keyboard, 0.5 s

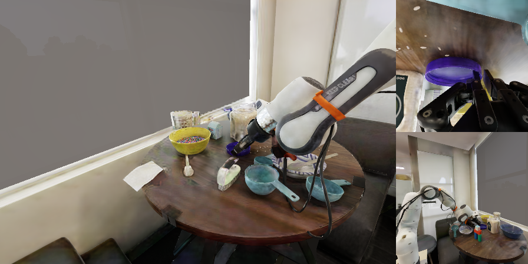R 109 353 645, -53 74 41, -62 -1 -78, 14. Camera 374, -3 38 93, 100 9 0

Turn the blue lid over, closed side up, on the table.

> x14
